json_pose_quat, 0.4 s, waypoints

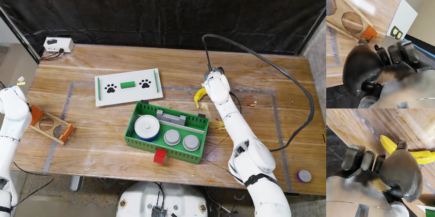R 756 -227 35, -3 -35 -94, -100 9 0, 59, tips -34 -127 242, -32 -198 243, -7 -144 142, 13 -146 137, 32 -150 128. L 555 622 102, -17 -5 -98, 41 91 -11, 27, tips -33 150 231, -33 186 232, -12 153 144, 5 159 133, 24 162 123. Camera 111 -8 1038, 46 2 -89, 5 -100 0
{"right": {"position": [0.756, -0.227, 0.035], "rotation": [0.129, 0.665, -0.726, 0.121], "gripper": 0.059, "thumb": [-0.034, -0.127, 0.242], "index": [-0.032, -0.198, 0.243], "middle": [-0.007, -0.144, 0.142], "ring": [0.013, -0.146, 0.137], "little": [0.032, -0.150, 0.128]}, "left": {"position": [0.555, 0.622, 0.102], "rotation": [0.077, -0.211, -0.974, 0.040], "gripper": 0.027, "thumb": [-0.033, 0.150, 0.231], "index": [-0.033, 0.186, 0.232], "middle": [-0.012, 0.153, 0.144], "ring": [0.005, 0.159, 0.133], "little": [0.024, 0.162, 0.123]}}

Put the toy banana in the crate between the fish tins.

{"right": {"position": [0.756, -0.225, 0.023], "rotation": [0.129, 0.666, -0.725, 0.120], "gripper": 0.061, "index": [-0.031, -0.197, 0.243]}, "left": {"rotation": [0.077, -0.211, -0.974, 0.041], "gripper": 0.030, "index": [-0.033, 0.185, 0.232]}}
